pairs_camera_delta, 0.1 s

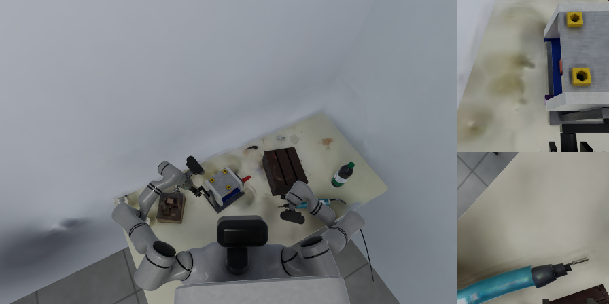R 301 232 1274, 15 22 96, -96 -19 19, 49. L -153 189 1270, 23 36 90, 61 67 -42, 34. Camera 1287, 2 -54 -84

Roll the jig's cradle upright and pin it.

R: position x=-16 y=-4 z=-2 rotation rx=+2.4 ry=-1.6 rz=-8.9 grip=-5 | L: position x=+0 y=+2 z=+2 rotation rx=-0.1 ry=+0.1 rz=-0.1 grip=+1
